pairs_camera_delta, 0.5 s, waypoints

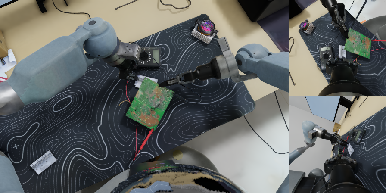R 52 -38 974, -94 27 19, 17 -9 98, 2. L -23 -69 1046, 33 28 90, -26 95 -20, 17. Camera 1028, 0 -21 -98

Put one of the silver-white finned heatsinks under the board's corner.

R: position x=+0 y=-1 z=+0 rotation rx=-0.1 ry=-0.1 rz=+0.0 grip=-2 | L: position x=+1 y=+2 z=+2 rotation rx=-0.1 ry=-0.1 rz=+0.2 grip=+16
